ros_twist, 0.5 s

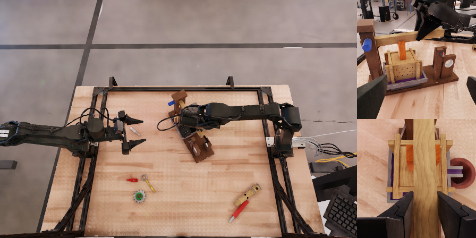R 97 -51 164, 40 22 -89, 49 -87 1, 20. L 45 172 198, 21 -95 -22, -98 -21 -1, 79. Camera -298 5 1043, 43 1 -90, 1 -100 -1

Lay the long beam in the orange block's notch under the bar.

right_twist: {linear: {x: 0.001, y: -0.001, z: -0.001}, angular: {x: 0.02, y: -0.04, z: 0.00}}
right_gripper: {position: 0.007}
left_twist: {linear: {x: 0.000, y: 0.000, z: 0.000}, angular: {x: 0.00, y: 0.00, z: 0.00}}
left_gripper: {position: 0.079}
